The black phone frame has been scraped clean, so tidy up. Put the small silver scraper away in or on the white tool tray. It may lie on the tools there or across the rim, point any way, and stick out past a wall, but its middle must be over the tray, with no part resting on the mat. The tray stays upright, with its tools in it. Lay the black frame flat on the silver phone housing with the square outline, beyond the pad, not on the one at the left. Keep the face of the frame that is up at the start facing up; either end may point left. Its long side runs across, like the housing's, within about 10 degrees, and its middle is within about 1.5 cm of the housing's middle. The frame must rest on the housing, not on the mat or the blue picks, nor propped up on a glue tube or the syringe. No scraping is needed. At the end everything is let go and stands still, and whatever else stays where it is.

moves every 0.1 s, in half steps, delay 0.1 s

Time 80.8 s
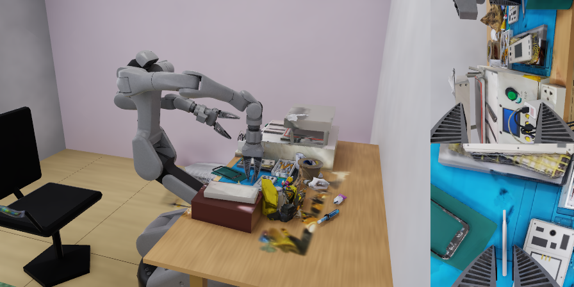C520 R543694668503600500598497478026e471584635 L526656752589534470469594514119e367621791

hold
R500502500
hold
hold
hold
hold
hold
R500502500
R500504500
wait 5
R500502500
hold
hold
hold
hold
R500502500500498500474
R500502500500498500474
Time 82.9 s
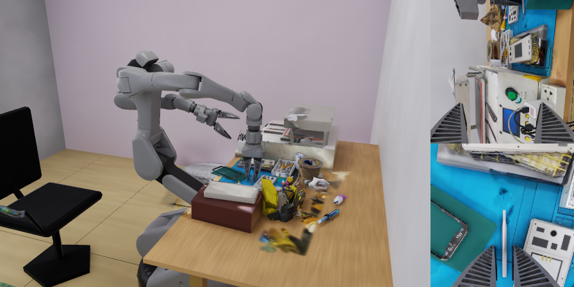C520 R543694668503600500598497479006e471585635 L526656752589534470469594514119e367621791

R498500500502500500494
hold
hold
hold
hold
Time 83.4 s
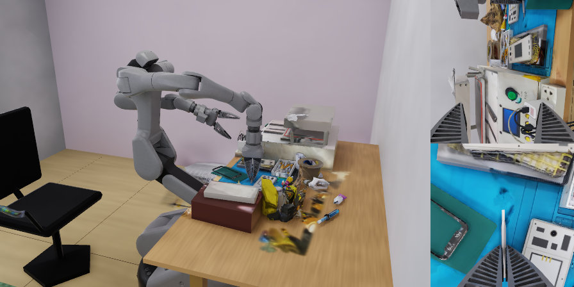C520 R543694668503600501598497479006e471584635 L526656752589534470469594514119e367621791

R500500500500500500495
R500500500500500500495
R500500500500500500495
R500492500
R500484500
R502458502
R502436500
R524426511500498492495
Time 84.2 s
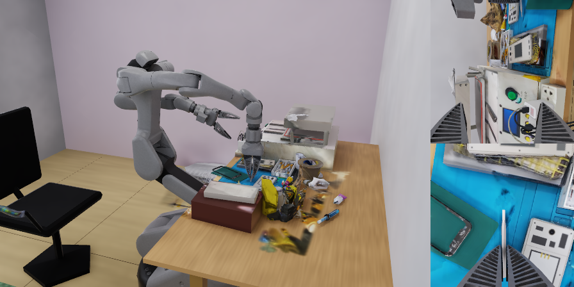C520 R542688668502600500598498479006e471582635 L526656752589534470469594514119e367621791

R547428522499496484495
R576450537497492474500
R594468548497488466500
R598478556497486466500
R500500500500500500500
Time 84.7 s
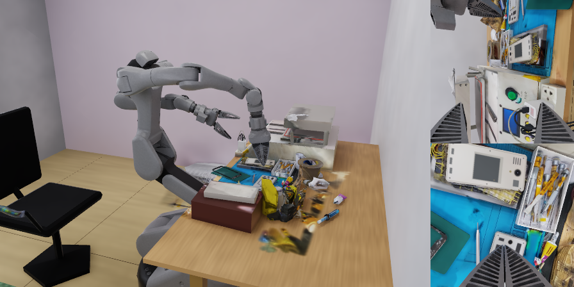C520 R562677676526597499596474487000e471577637 L526656752589534470469594514119e367621791

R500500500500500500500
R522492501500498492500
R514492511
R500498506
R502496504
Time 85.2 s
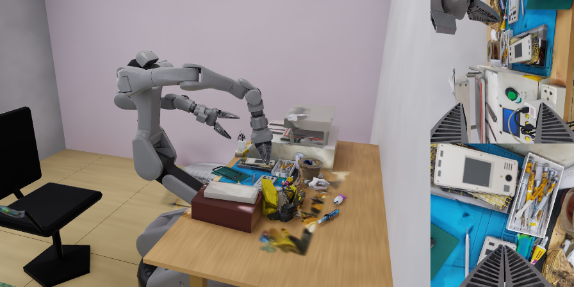C520 R562677676526597499596474487000e472577638 L526656752589534470469594514119e367621791

R502496504
R496496502500500502536
R490498498500502504536
R472500491500504512524
R455500484501506518500
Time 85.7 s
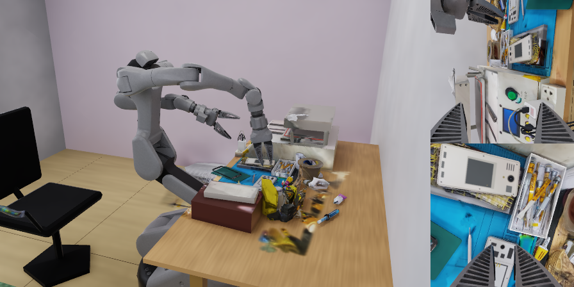C520 R559678676522598499597478486034e472577638 L526656752589534470469594514119e367621791

R447510480501506522500
R445518482501506522500
R453530486503504518500
R462542490505502514500
R474534493502502510500
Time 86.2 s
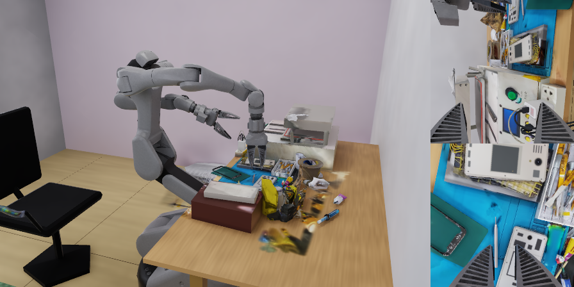C520 R547683672506600500598494482035e472578638 L526656752589534470469594514119e367621791

R482520495502502506500
R490510498
R494504498
hold
hold
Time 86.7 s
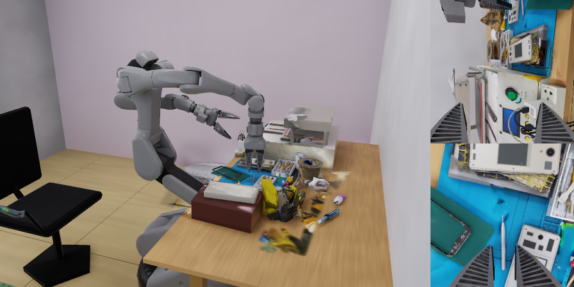C520 R545685671503600501598497482035e472580637 L526656752589534470469594514119e367621791

hold
hold
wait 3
R500504500498498500487
R500508498498498500487
R502518498500498500494
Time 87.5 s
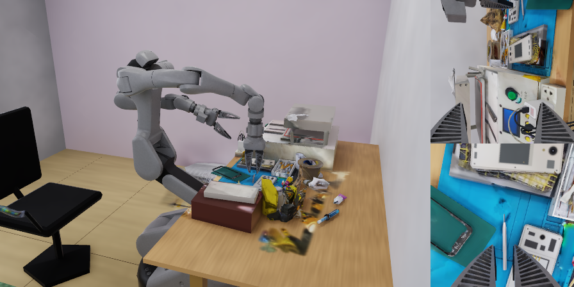C520 R545686671503600501598497482021e472581637 L526656752589534470469594514119e367621791

R502528494
R500532494
R500532494
R500524494
R500516496
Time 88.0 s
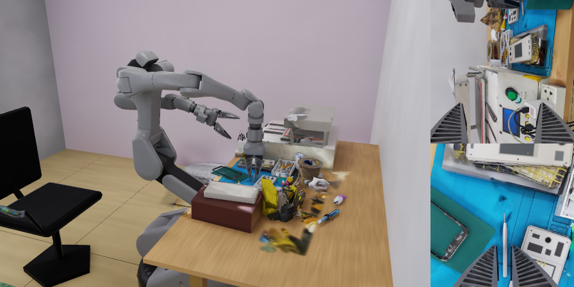C520 R544693670503600501598498483021e471584637 L526656752589534470469594514119e367621791

R502508498
R504506498
R504504498
hold
hold
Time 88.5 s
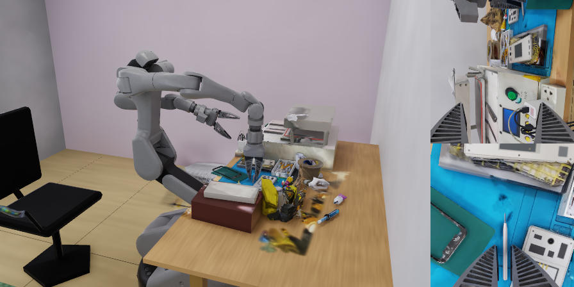C520 R545694670503600501598497483021e471585637 L526656752589534470469594514119e367621791

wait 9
R500502500500498500480
R500502500500498500480
hold
hold
R500500498498500500495
R500494498
R498488498
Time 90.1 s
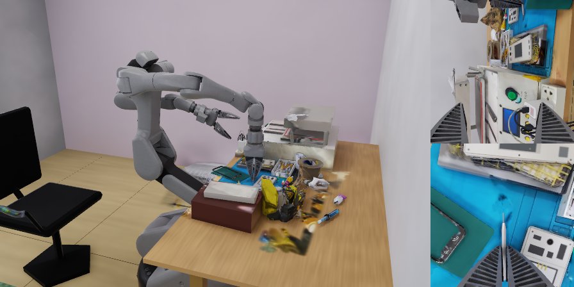C520 R545694670503600501599497484005e472585637 L526656752589534470469594514119e367621791

R498488498
R500492498
R500494498
R500496498
R500496500
R500496500
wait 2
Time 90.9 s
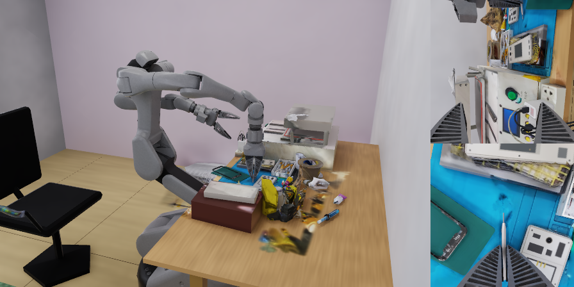C520 R545693670503600500599497484005e472584637 L526656752589534470469594514119e367621791

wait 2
R500492500
R500486500
R502462502
R502442502
R522432511500498492495
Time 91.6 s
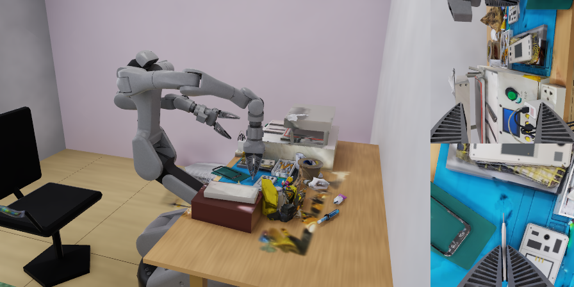C520 R544686670502600500599498483005e472581637 L526656752589534470469594514119e367621791

R541434518499496484495
R569456535499494474495
R590476546497492466495
R596488554497490464495
R594494558497488466495
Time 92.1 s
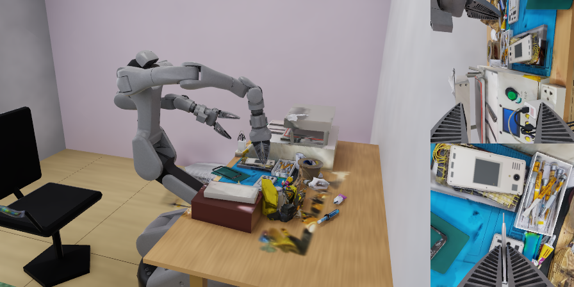C520 R563675678527596499596473489005e472577640 L526656752589534470469594514119e367621791

R586508555497490470495
R580520551497492476495
R560536542500496488495
R544546538500496494495
R525540527
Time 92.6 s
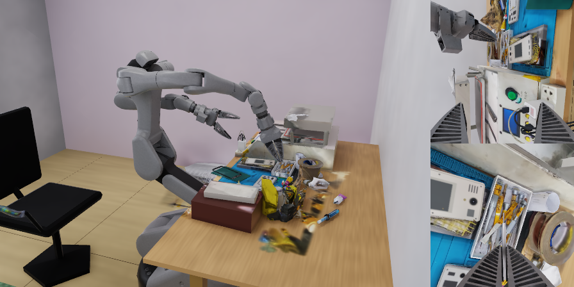C520 R582679688544590499590456494005e475585649 L526656752589534470469594514119e367621791

R511530518
R502516508
R498508506
R498506502
R498506502
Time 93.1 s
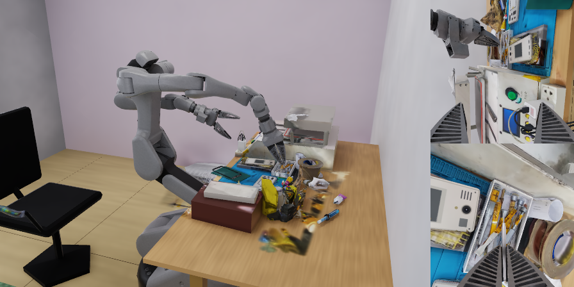C520 R583682690544590499590456494005e475589653 L526656752589534470469594514119e367621791

R498504502
R500504502
R500504502
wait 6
R502502500
R502506500
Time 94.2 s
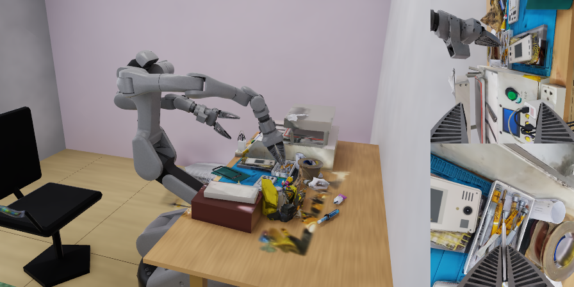C520 R583683690544590499590456495005e475590654 L526656752589534470469594514119e367621791

R502514502
R504520504
R504524506502498502495
R504526506
R502520504
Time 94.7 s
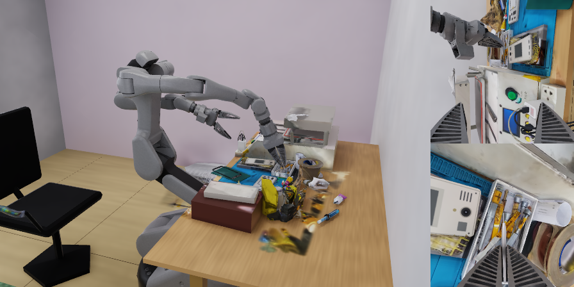C520 R584688691543590500590457495005e475593656 L526656752589534470469594514119e367621791

R498512504
R498504502500500500514
R500502500500500500513
R500500498500500500511
hold
